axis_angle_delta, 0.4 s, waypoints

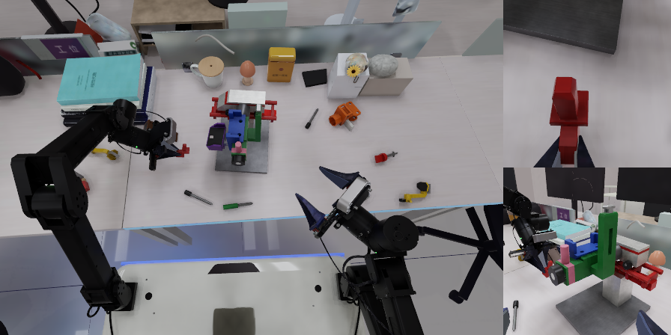R 220 -178 246, 71 71 1, 71 -71 -3, 86. L 399 179 60, -3 -72 -69, -99 -7 11, 10. Camera 32 -29 793, 39 -3 -92, -4 -100 1

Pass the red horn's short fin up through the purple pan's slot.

right position: 0.0 0.0 0.0; rotation: -0.03 0.80 -0.60 0.1; gripper: 8.7
left position: 1.4 -7.3 0.8; rotation: -0.76 -0.39 -0.51 17.0; gripper: 0.0
